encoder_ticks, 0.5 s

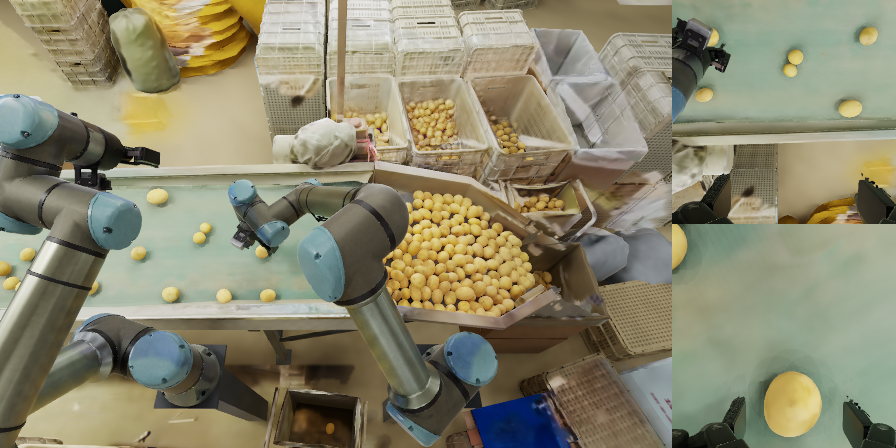R joints 132 -48 91 -133 -90 72, 412 202 33, -1 0 -100, 50 86 0, 71. L joints 72 -127 112 -105 -81 -14, 374 399 508, 51 0 -86, 2 100 1, 88. Camera -177 -37 1145, 52 -1 -85, 0 -100 1
3547,1500,3080,540,1021,2871,71,2867,598,3326,858,1121,1888,88

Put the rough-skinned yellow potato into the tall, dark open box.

3547,1512,3084,526,1021,2871,71,2867,598,3326,858,1121,1888,88
